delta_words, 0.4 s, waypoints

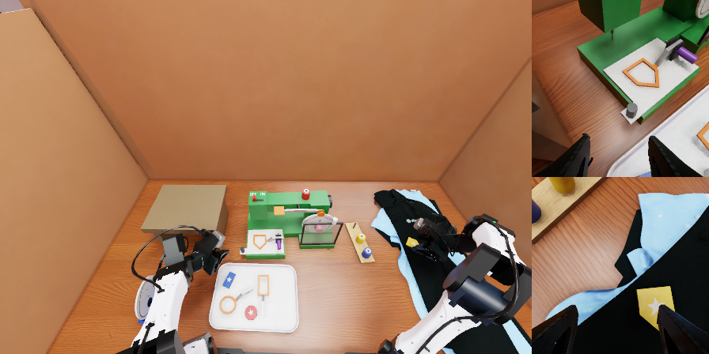R 545 755 379, -35 83 43, 68 -9 73, 57. L -181 713 348, 53 57 63, 77 0 -64, 42. Camera 863, -2 71 70, 100 3 0

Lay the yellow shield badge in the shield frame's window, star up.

R right 52 down 2 away 16 tipaway 2 ccw 6 tipleft 1 open 1 L right 0 close 1
